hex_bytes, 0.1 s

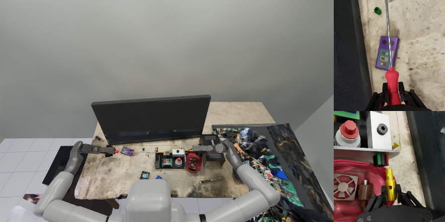R 224 1037 579, -57 74 36, 1 -43 90, 18. L -403 1057 577, 48 80 35, -1 41 -91, 21. Camera 1149, 1 72 70, 100 -1 0

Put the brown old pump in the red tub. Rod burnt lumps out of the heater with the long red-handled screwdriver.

800800800800800800FFF83D80582B802823807FFF
